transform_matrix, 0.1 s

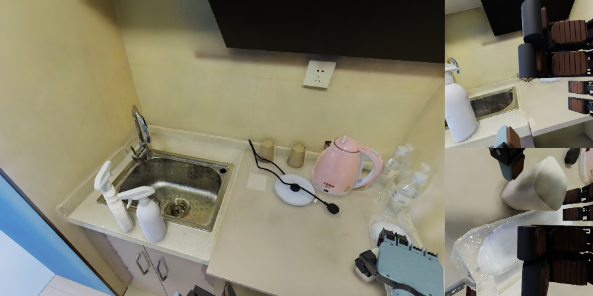R 308 -423 83, 7 -10 -99, -50 86 -12, 78, tips -75 -63 116, -94 -152 119, -72 -166 115, -14 -81 61, 6 -92 53. L 225 60 111, 97 15 -17, 17 -98 8, 93, tips -76 63 115, -95 168 113, -71 180 110, -12 82 60, 8 92 53. Base. Camera 57 1 686, 78 0 -63, 0 -100 0
right matrix: -0.864 -0.498 0.073 0.308 -0.503 0.858 -0.100 -0.423 -0.013 -0.124 -0.992 0.083; gripper: 0.078; thumb: -0.075 -0.063 0.116; index: -0.094 -0.152 0.119; middle: -0.072 -0.166 0.115; ring: -0.014 -0.081 0.061; little: 0.006 -0.092 0.053
left matrix: 0.152 0.170 0.974 0.225 0.109 -0.982 0.155 0.060 0.982 0.083 -0.168 0.111; gripper: 0.093; thumb: -0.076 0.063 0.115; index: -0.095 0.168 0.113; middle: -0.071 0.180 0.110; ring: -0.012 0.082 0.060; little: 0.008 0.092 0.053
base: 0.000 0.000 0.000

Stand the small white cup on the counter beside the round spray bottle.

right matrix: -0.864 -0.499 0.064 0.308 -0.503 0.858 -0.102 -0.423 -0.004 -0.121 -0.993 0.079; gripper: 0.035; thumb: -0.072 -0.072 0.108; index: -0.082 -0.129 0.117; middle: -0.058 -0.136 0.114; ring: -0.014 -0.081 0.062
left matrix: 0.152 0.171 0.973 0.225 0.109 -0.982 0.155 0.060 0.982 0.083 -0.168 0.111; gripper: 0.096; thumb: -0.075 0.063 0.115; index: -0.095 0.167 0.113; middle: -0.071 0.179 0.110
base: 0.000 0.000 -0.001
